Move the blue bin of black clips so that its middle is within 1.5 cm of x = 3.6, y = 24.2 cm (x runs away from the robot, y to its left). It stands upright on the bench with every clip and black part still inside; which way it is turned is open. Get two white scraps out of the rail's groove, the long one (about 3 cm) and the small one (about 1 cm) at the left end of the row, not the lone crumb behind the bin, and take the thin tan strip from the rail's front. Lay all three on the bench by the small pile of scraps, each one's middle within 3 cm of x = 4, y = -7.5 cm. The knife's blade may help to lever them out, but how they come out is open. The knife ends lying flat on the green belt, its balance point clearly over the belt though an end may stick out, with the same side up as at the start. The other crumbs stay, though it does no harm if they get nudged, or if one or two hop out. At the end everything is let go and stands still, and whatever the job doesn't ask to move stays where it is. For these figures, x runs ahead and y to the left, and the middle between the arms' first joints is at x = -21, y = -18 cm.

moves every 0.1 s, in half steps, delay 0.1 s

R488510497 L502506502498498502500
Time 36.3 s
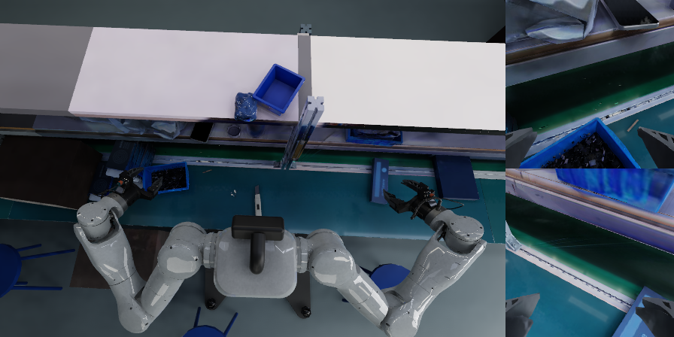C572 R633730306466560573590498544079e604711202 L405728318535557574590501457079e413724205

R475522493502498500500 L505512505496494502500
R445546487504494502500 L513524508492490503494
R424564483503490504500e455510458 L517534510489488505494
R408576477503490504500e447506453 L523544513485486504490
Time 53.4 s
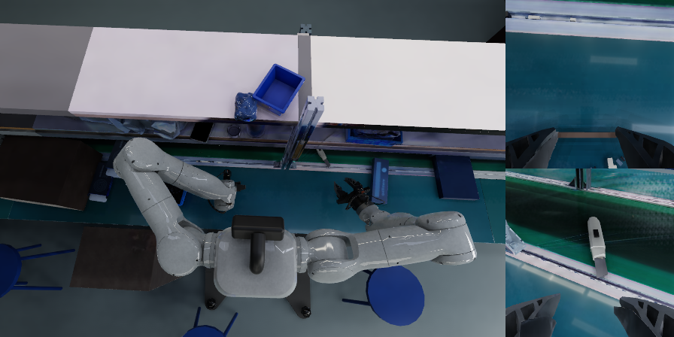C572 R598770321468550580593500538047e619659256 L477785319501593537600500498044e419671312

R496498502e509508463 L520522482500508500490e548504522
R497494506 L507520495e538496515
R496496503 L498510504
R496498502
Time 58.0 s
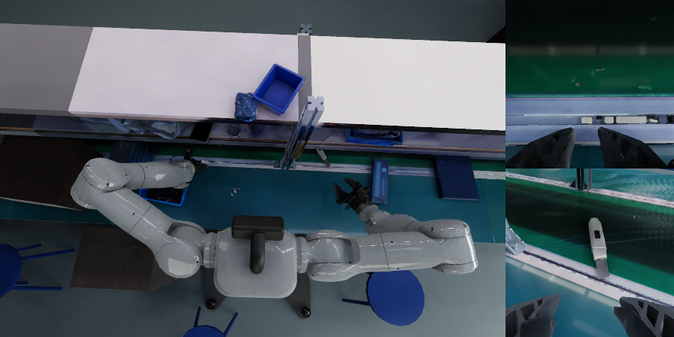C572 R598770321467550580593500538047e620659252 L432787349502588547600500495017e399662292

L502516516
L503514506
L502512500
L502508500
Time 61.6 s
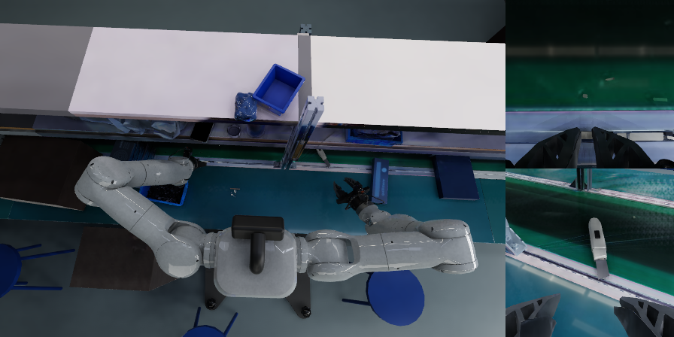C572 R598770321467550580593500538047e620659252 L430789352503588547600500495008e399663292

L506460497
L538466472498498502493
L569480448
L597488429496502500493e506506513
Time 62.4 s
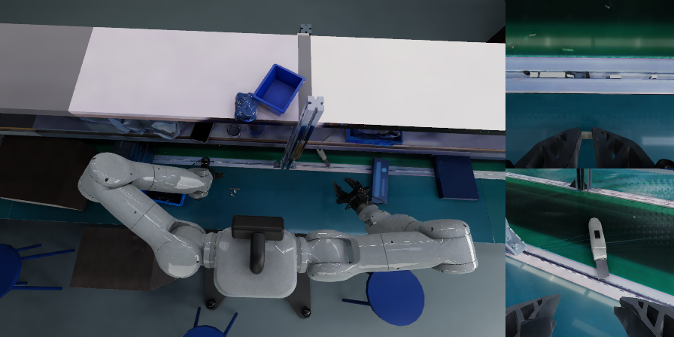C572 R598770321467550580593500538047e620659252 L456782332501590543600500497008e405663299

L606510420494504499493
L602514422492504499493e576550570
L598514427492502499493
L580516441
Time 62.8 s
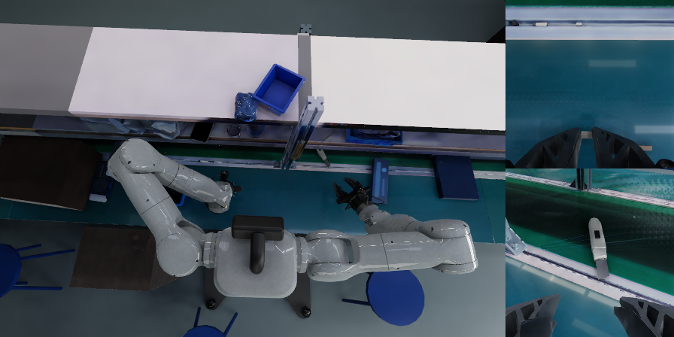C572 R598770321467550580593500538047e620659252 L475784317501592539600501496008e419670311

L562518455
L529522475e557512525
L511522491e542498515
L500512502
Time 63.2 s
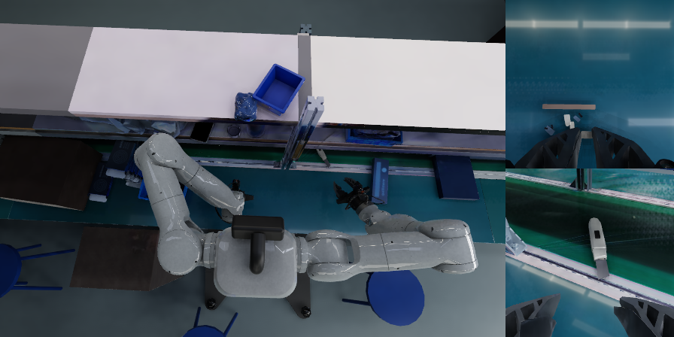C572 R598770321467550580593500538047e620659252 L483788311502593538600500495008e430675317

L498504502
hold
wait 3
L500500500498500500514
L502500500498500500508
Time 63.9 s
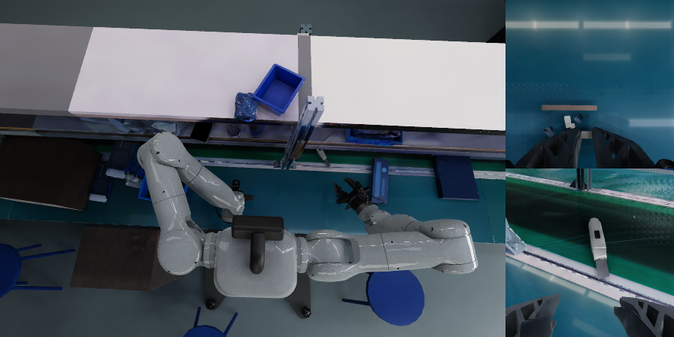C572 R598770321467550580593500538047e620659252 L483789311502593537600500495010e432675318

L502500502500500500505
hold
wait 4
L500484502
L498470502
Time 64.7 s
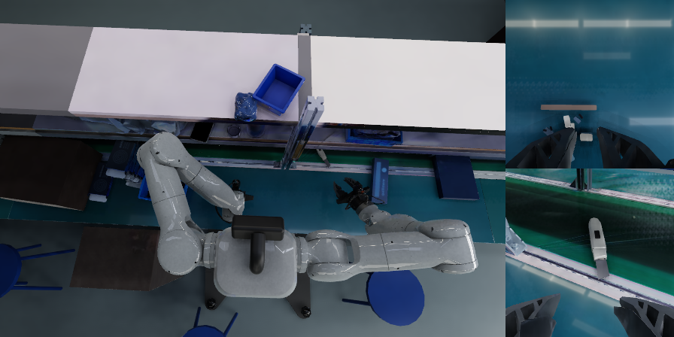C572 R598770321467550580593500538047e620659252 L483788311502593537600500495016e430673317

L468474530502500500500
L439486555504500498500e444448465
L415498572506496501500e433452456
L406502577508498503500
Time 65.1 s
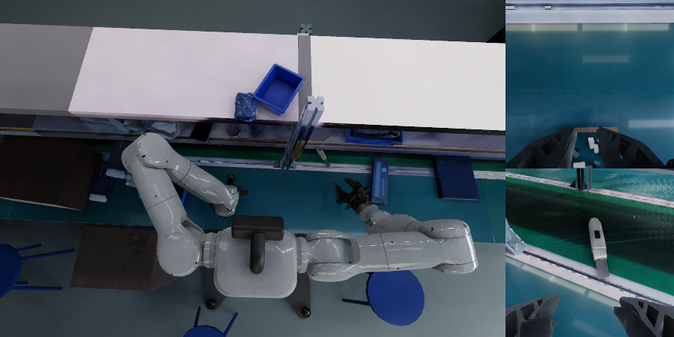C572 R598770321467550580593500538047e620659252 L474784320503592539600499494016e421666311

L406506579508498501500
L404506579506496501500
L404506577506496501500
L406504577508496501500
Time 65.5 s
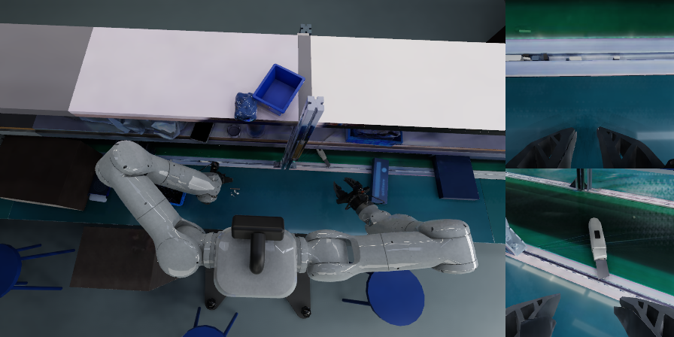C572 R598770321467550580593500538047e620659252 L457786336504590543600499494016e410662303

L420506565506496501500
L433504554504498500500e467506472
L455502537e474508479
L471502525502498500500
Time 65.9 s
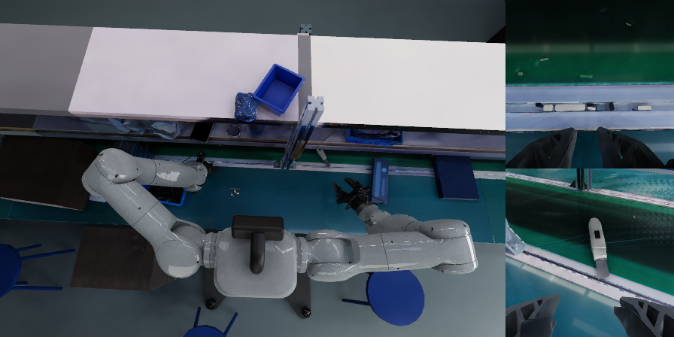C572 R598770321467550580593500538047e620659252 L443787347503589546600500495016e404661298

L489500511
L494500501
hold
hold
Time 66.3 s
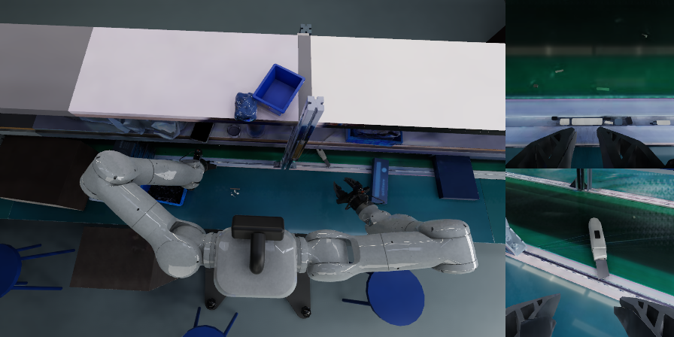C572 R598770321467550580593500538047e620659252 L442787348503588547600500495016e403662297

hold
L501508506
L502516516
L502518514
L501516506
L502512500
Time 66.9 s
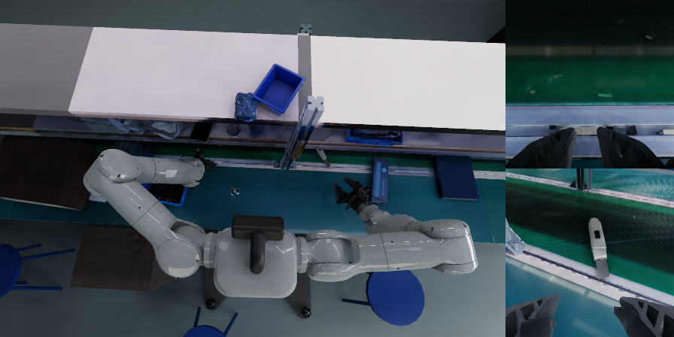C572 R598770321467550580593500538047e620659252 L442790351503588547600500495016e404664299

L502508498
L502504500
L500504498
L500504498500500500519
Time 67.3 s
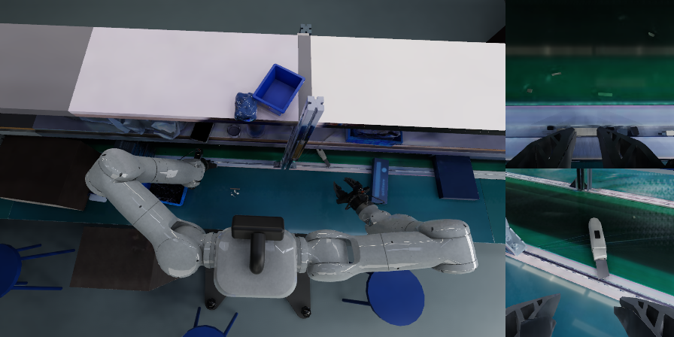C572 R598770321467550580593500538047e620659252 L442790351503588547600500495016e404665299

L500502498500500500519
L500504496500500500512
hold
hold
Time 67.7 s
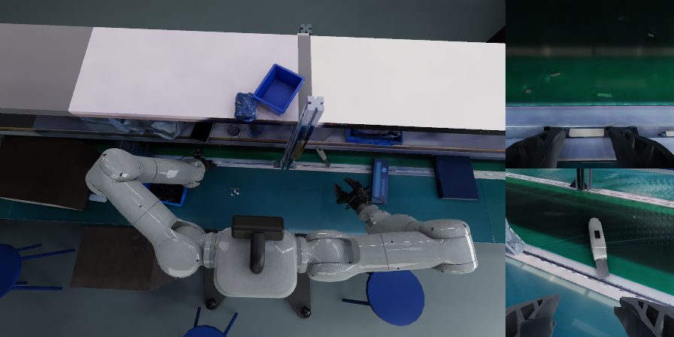C572 R598770321467550580593500538047e620659252 L442791351503588547600499495034e404665299

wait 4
L500502498
L500504498
L496504500
L490504499
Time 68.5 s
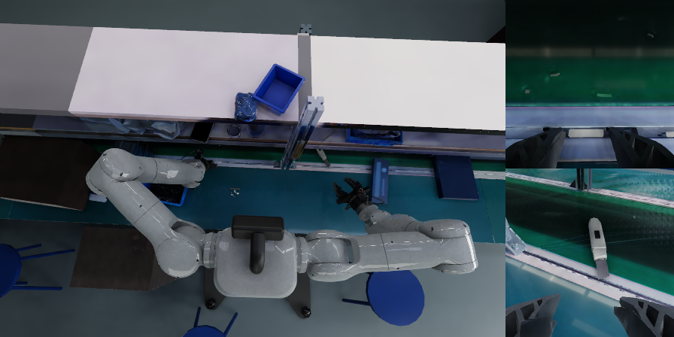C572 R598770321467550580593500538047e620659252 L442791351503588548600500495034e404665300

L488504501
L484504500
L486504500
L488504501
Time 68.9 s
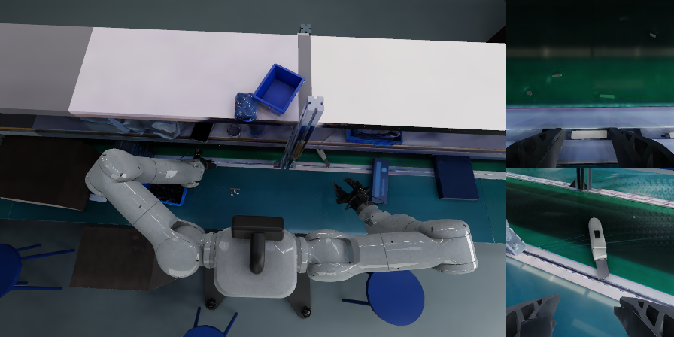C572 R598770321467550580593500538047e620659252 L441791351504588548600499494035e404665299

L490504501
L490504499
L490502501
L490500501
L490502501498498502466
L490502501498498502466
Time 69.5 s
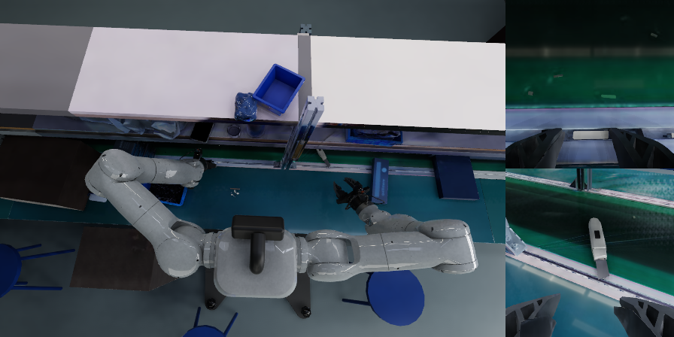C572 R598770321467550580593500538047e620659252 L441791351504588547600499494026e404665299

L490502501500498502476
L490502501500498502476
L490502501500498502476
L490502501
L490502501
L490502501
L490502501
L490502501
L492502501
L492502501
L492500501
L492502501
L492502501
L492502501
L492502501
L492500501
L492500501
L492502501
L496500503
L499498506
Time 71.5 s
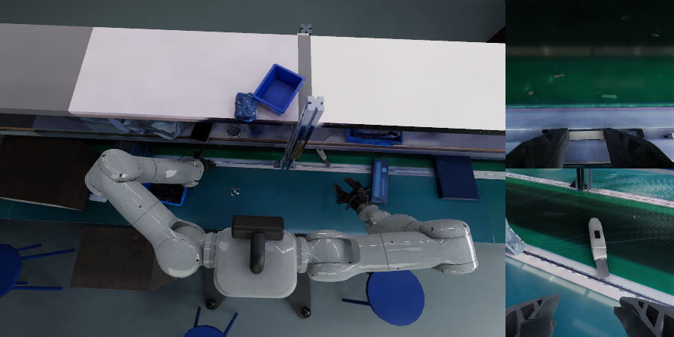C572 R598770321467550580593500538047e620659252 L441791351504588547600499494026e404665299

L499498506
L499498506
L499494506
L500492504
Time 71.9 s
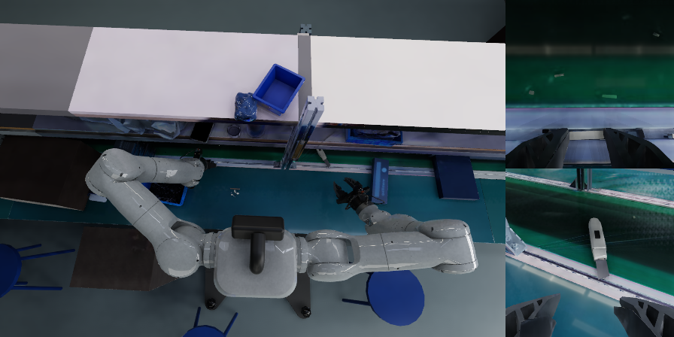C572 R598770321467550580593500538047e620659252 L441791351503589546600499495026e404665299

L499488506
L499486506
L504472502
L506458501
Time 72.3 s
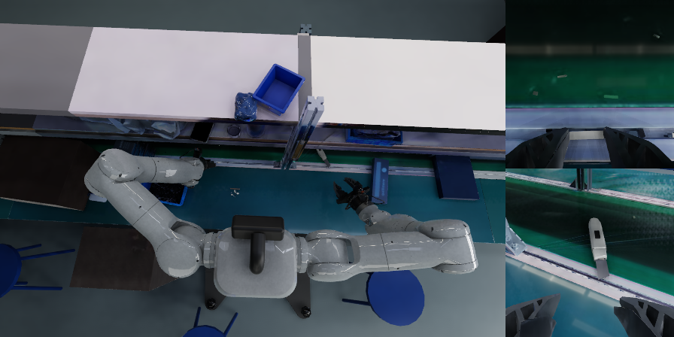C572 R598770321467550580593500538047e620659252 L441789351502589546600500495026e404663298

L534462472500500500490
L555472446498500500490
L580482423494504497490e505500505
L584484420494502497490e510508515
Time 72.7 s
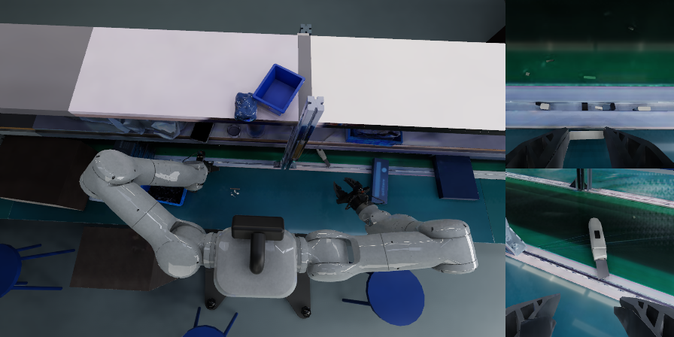C572 R598770321467550580593500538047e620659252 L448783341501590544600502496026e405661298

L591494412492502497490
L592500410492504497490
L587506416494504497490
L580510421494502497490
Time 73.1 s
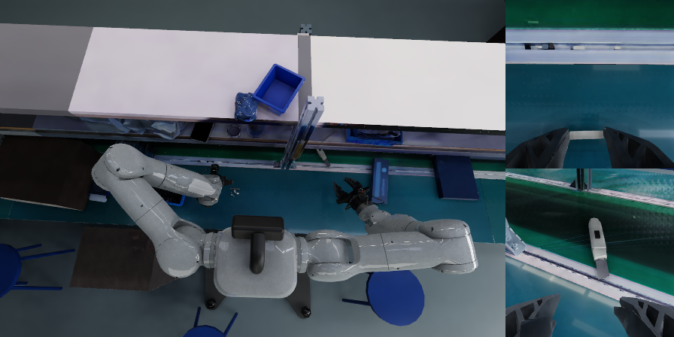C572 R598770321467550580593500538047e620659252 L464783324501592540600501496026e411665305

L564516439494502497490
L550520454496504498490
L527520477
L515518494
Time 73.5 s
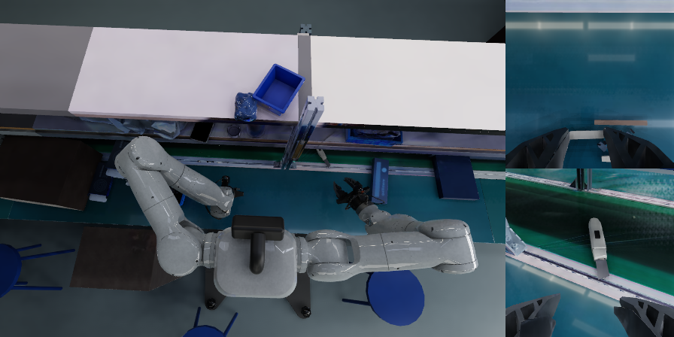C572 R598770321467550580593500538047e620659252 L473787314502593537600500495026e420670312

L505510505
L505502505e511496505
L505502505e510494503
L505500505
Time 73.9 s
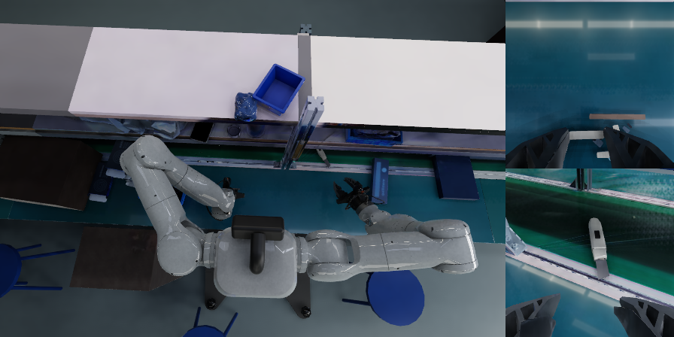C572 R598770321467550580593500538047e620659252 L473788314501593537600501495026e422672313

L505500505
L505500505
L505500505
L505500505
L507500505
L507500505
L505500505
L506500503
L506500503
L505500505500500498514
L505500505500500498507
L505500505500500498505
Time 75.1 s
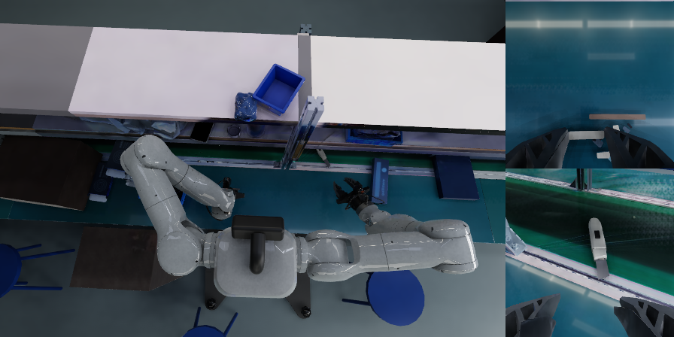C572 R598770321467550580593500538047e620659252 L473789314501593537600501495034e422672314

L506498503
L506498503
L506498503
L506498503
L505498505
L506498503
L504482502
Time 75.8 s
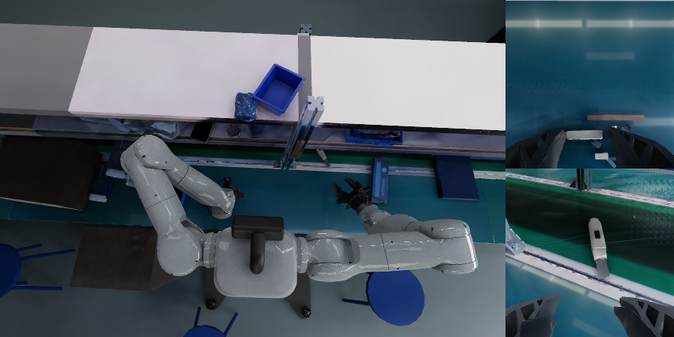C572 R598770321467550580593500538047e620659252 L474789314502593537600500495033e421671313

L502468502
L502448516498500500527
L503436527496500500527
L508444531500500498527
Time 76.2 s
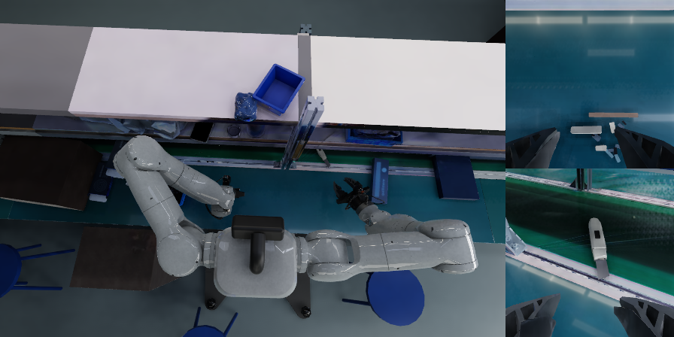C572 R598770321467550580593500538047e620659252 L473781315501594534600500495057e418666310

L505462523500500498513
L503482510500500500507
L503490506
L502496502
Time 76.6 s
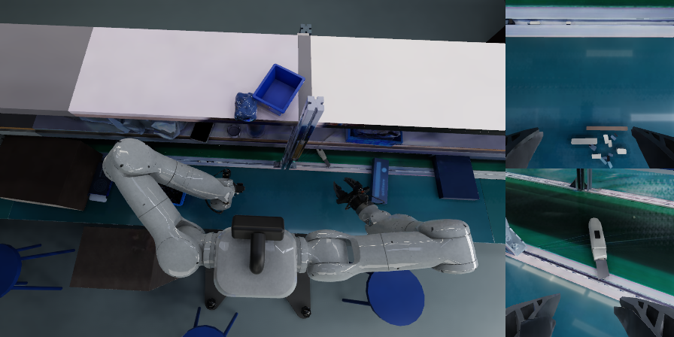C572 R598770321467550580593500538047e620659252 L474776318502594534600500495070e415662307

hold
hold
hold
hold
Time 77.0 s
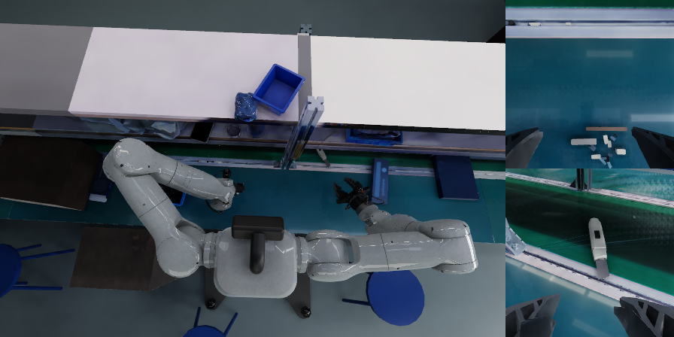C572 R598770321467550580593500538047e620659252 L474776318502594534600500495070e415661307

hold
hold
hold
hold
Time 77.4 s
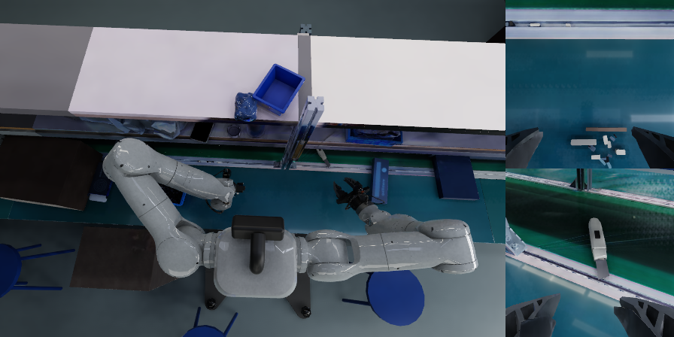C572 R598770321467550580593500538047e620659252 L474776318502594534600500495070e415661307

hold
hold
hold
hold
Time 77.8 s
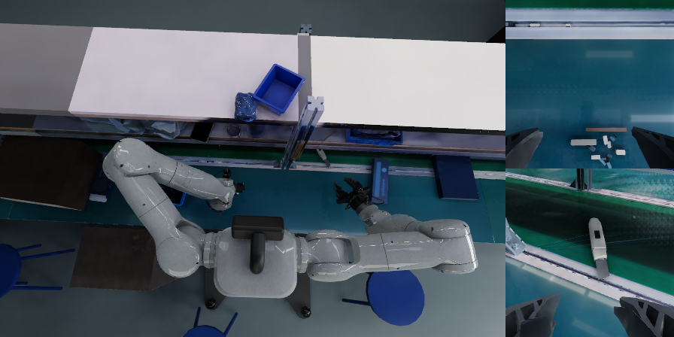C572 R598770321467550580593500538047e620659252 L474776318502594534600500495070e415661307

done
